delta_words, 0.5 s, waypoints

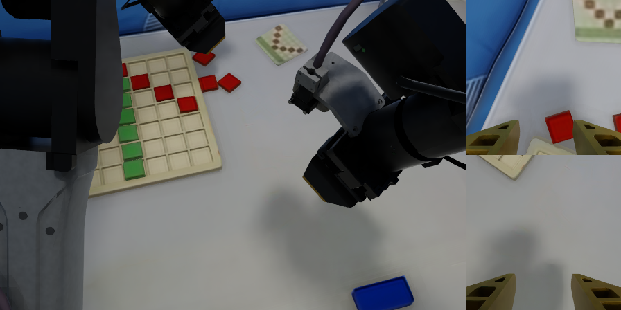R 105 456 291, -38 87 31, 64 1 77, 40. L -44 503 538, 33 90 29, 59 4 -80, 37. Camera 546, 0 84 55, 100 0 0

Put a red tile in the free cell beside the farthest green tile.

R right 0 open 1 L right 6 down 30 near 12 tipnear 4 open 1
